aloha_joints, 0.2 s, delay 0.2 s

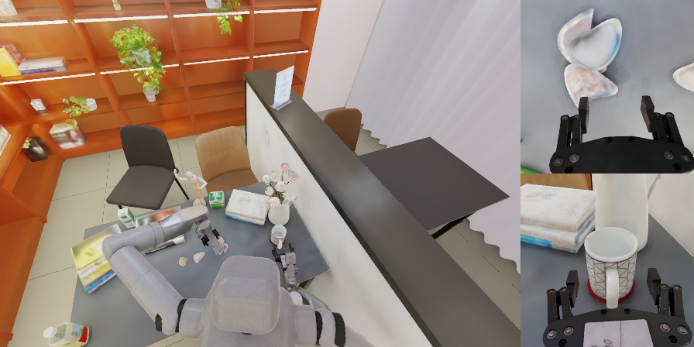R joints -20 49 -45 -132 22 -2 -48, 351 -129 123, 97 17 -16, 17 -98 1, 69. L joints -101 54 123 -102 0 -4 -61, 392 242 47, 5 -7 -100, -66 75 -8, 53. Camera -97 -16 1176, 66 2 -75, 7 -100 3
[-1.765, 0.943, 2.149, -1.785, -0.001, -0.061, -1.066, 0.76, -0.342, 0.855, -0.788, -2.298, 0.384, -0.034, -0.842, 0.98]

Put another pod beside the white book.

[-1.765, 0.798, 2.158, -1.700, -0.227, 0.265, -1.082, 0.76, -0.342, 0.855, -0.788, -2.298, 0.384, -0.034, -0.842, 1.00]
